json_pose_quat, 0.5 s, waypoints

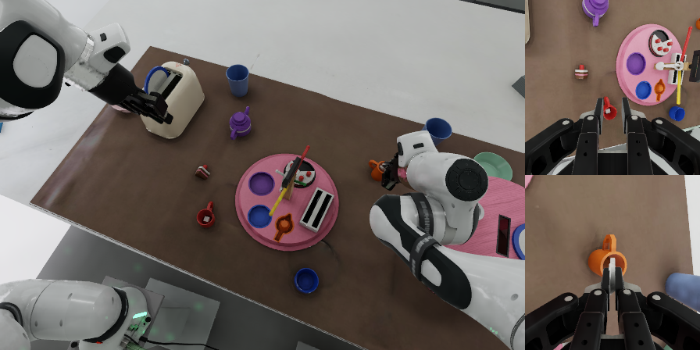R 632 -199 135, 50 16 -85, 86 -23 46, 8. L 440 355 332, 22 -36 -91, -2 -93 36, 24. Camera 151 -4 859, 40 16 -90, 36 -93 -1
{"right": {"position": [0.632, -0.199, 0.135], "rotation": [0.102, 0.743, 0.612, 0.252], "gripper": 0.008}, "left": {"position": [0.440, 0.355, 0.332], "rotation": [0.185, 0.976, 0.012, 0.112], "gripper": 0.024}}

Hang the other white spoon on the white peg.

{"right": {"position": [0.621, -0.196, 0.190], "rotation": [0.076, 0.735, 0.622, 0.259], "gripper": 0.000}, "left": {"position": [0.480, 0.281, 0.313], "rotation": [0.306, 0.947, -0.060, 0.082]}}
